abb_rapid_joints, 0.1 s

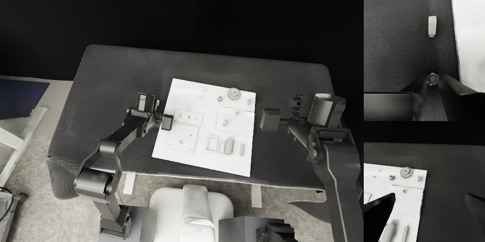R joints 1 70 73 -44 0 0, 355 -245 266, 76 1 -66, 2 -100 1, 86. L joints -8 105 56 -7 0 0, 427 195 15, 56 -7 -82, -13 -99 0, 11. Camera 19 55 854, 43 2 -90, 8 -100 2
T_ROB_R: MoveAbsJ [0.8,70.2,73.3,-43.9,0.0,-0.3], vmax, fine, tool0;
T_ROB_R: g_MoveTo 85.8;
T_ROB_L: MoveAbsJ [-7.5,104.9,56.3,-6.9,0.0,0.2], vmax, fine, tool0;
T_ROB_L: g_MoveTo 11.2;

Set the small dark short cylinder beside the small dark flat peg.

T_ROB_R: g_MoveTo 86.0;
T_ROB_L: g_MoveTo 26.0;
